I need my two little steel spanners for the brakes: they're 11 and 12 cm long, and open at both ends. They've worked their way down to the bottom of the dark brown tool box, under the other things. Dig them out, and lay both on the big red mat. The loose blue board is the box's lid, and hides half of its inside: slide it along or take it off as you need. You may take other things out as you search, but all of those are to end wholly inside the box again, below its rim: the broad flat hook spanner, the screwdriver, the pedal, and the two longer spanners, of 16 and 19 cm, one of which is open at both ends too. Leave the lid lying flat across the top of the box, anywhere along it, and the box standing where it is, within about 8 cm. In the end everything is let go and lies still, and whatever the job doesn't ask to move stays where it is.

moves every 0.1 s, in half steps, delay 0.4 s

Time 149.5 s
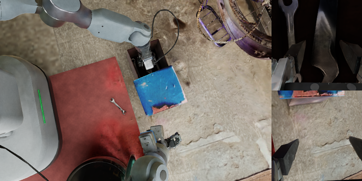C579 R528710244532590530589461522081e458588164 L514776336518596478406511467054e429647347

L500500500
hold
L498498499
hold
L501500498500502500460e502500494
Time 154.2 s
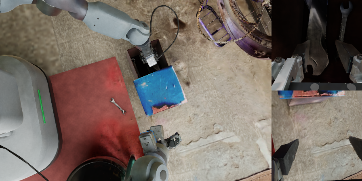C579 R528710244532590530589461522081e458588164 L518771338526595483410518460029e425646358

L489504496
L489504495499502504500
L487504494498502506500
L490504497
L496502501
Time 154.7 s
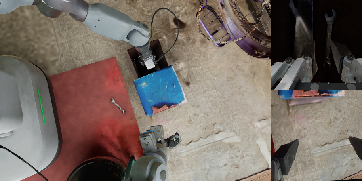C579 R528710244532590530589461522081e458588164 L515772336522596480408513462025e426646357

hold
hold
L498506501
L498512501
L498512501
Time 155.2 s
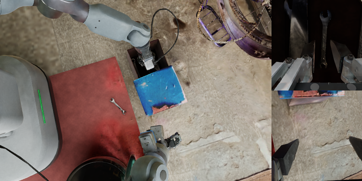C579 R528710244532590530589461522081e458588164 L514772335520596479408511463025e427646355

L496514501
L495516503
L496514501
L495512503
L495510503
L495512503
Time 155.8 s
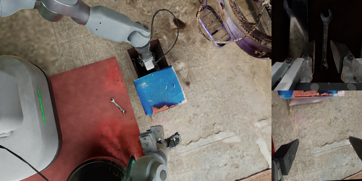C579 R528710244532590530589461522081e458588164 L514774335520596479408511463025e427647353

L496512501
L496512501
L495510503
L495510503
L500500500
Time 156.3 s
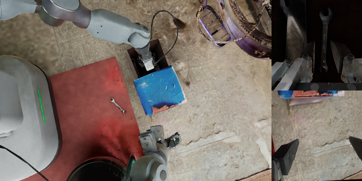C579 R528710244532590530589461522081e458588164 L514776334520596479408511463025e428648349

hold
hold
L499502504
L498504506500500500491
L497506503500500500491
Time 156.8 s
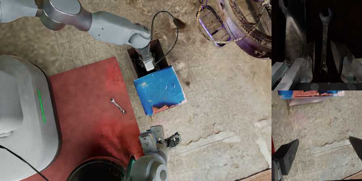C579 R528710244532590530589461522081e458588164 L514777334519596479408511463025e429648346

L499506498500500500484
L499504496500500500488
L499502498500500500493
hold
hold
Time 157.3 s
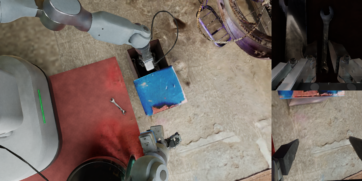C579 R528710244532590530589461522081e458588164 L514777335520596479408511463013e429648345

hold
hold
hold
hold
hold
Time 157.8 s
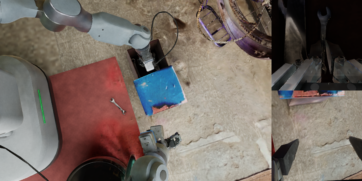C579 R528710244532590530589461522081e458588164 L514777334520596479408511463008e428647349

L497470503
L496438507
L503400503
L509382484495506496500
L507376485495506496500
L504376495
L493380489
L483382488e464462564
L460420475498504499500e457482552
